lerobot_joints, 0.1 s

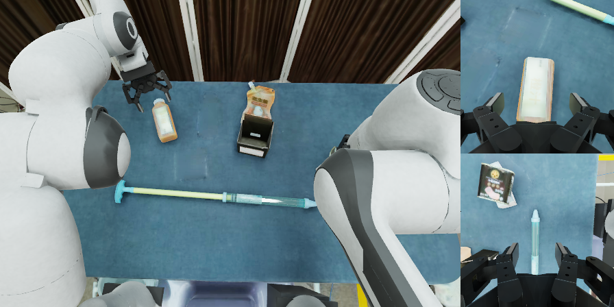R joints 7 -41 -6 -154 -6 113 49, 331 -252 314, 0 -2 -100, -100 -1 0, 48. L joints -6 44 15 -80 -21 95 123, 609 258 116, -42 -24 -87, -47 88 -2, 85. Camera 154 -31 871, 37 3 -93, 7 -100 -1
{"right_j1.pos": 6.9, "right_j2.pos": -40.7, "right_j3.pos": -6.0, "right_j4.pos": -153.7, "right_j5.pos": -5.6, "right_j6.pos": 112.8, "right_j7.pos": 49.1, "right_grip.pos": 57, "left_j1.pos": -5.6, "left_j2.pos": 44.1, "left_j3.pos": 15.1, "left_j4.pos": -80.4, "left_j5.pos": -21.2, "left_j6.pos": 94.9, "left_j7.pos": 122.5, "left_grip.pos": 100}

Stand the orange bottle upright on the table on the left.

{"right_j1.pos": 6.9, "right_j2.pos": -41.1, "right_j3.pos": -5.9, "right_j4.pos": -154.3, "right_j5.pos": -5.6, "right_j6.pos": 113.2, "right_j7.pos": 49.2, "right_grip.pos": 56, "left_j1.pos": -5.3, "left_j2.pos": 48.0, "left_j3.pos": 14.9, "left_j4.pos": -72.9, "left_j5.pos": -19.0, "left_j6.pos": 91.9, "left_j7.pos": 123.7, "left_grip.pos": 100}
